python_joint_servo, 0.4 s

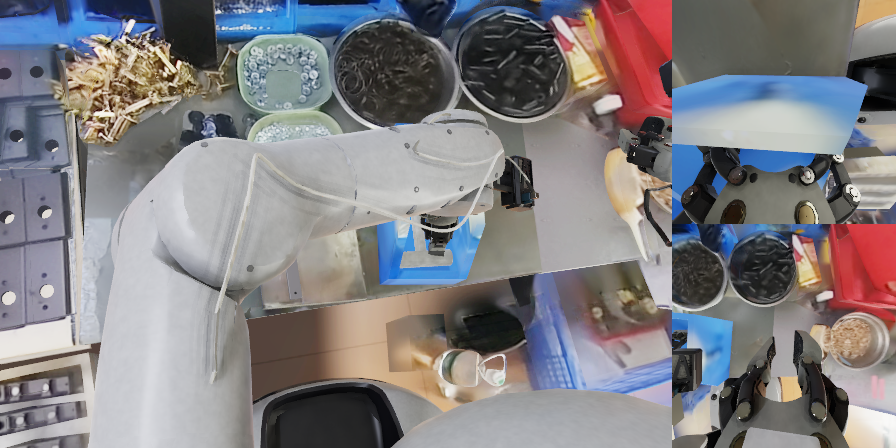R joints -90 -70 109 -128 -64 0 83, 402 -364 200, 65 -1 -76, -2 -100 0, 25. L joints 1 -97 28 -68 14 -16 -43, 365 -124 62, 3 -25 -97, -99 13 -7, 111. Camera 177 187 877, 22 -19 -96, -16 -97 16
right.servo_j([-1.565, -1.214, 1.900, -2.238, -1.121, -0.003, 1.447])
right.gripper.move(0.025)
left.servo_j([0.009, -1.695, 0.495, -1.179, 0.236, -0.287, -0.747])
left.gripper.move(0.111)

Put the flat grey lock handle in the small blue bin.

right.gripper.move(0.026)
left.servo_j([-0.144, -1.544, 0.368, -1.412, 0.155, -0.279, -0.894])
left.gripper.move(0.109)
